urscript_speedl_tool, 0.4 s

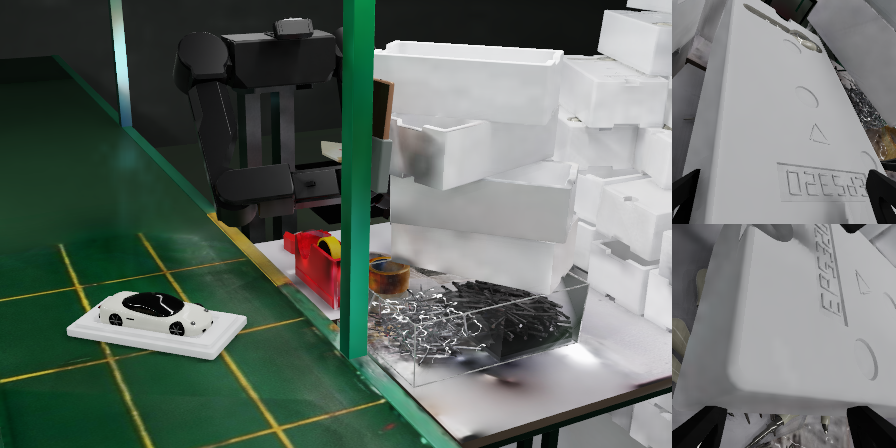R 217 679 1876, 83 52 21, 52 -58 -63, 73. L 317 641 1965, 30 32 -90, -72 -54 -43, 100. Camera 793, 0 35 94, 100 0 0

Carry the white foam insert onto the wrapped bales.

speedl(in_tool([-0.010, 0.037, 0.048, -0.13, -0.07, 0.18]), a=5) # right
rq_move(65) # right
speedl(in_tool([0.047, -0.053, 0.068, 0.14, -0.02, -0.03]), a=5) # left
rq_move(4) # left
